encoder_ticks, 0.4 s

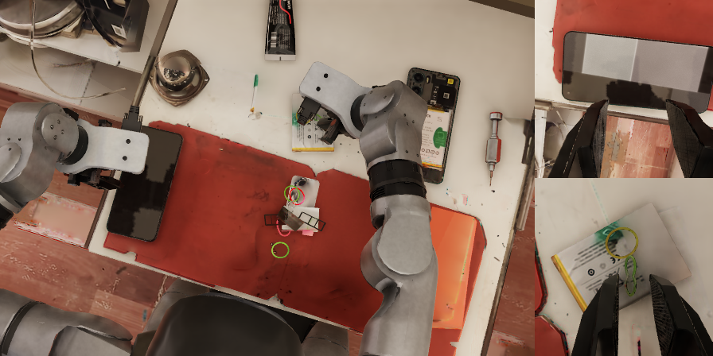R joints -86 -13 70 73 29 21 62, 377 -10 23, 9 45 -89, 98 -21 -1, 20. L joints -14 87 -7 -18 -19 29 -76, 215 225 72, 5 -34 -94, -99 -17 1, 40. Camera 101 -11 932, 18 6 -98, 30 -95 0
1073,1898,2843,2875,2377,2286,2750,20,1888,3040,1969,1841,1836,2373,1184,40

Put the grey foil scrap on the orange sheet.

1057,1796,2872,2659,2364,2318,2800,36,1888,3040,1969,1841,1836,2373,1184,40
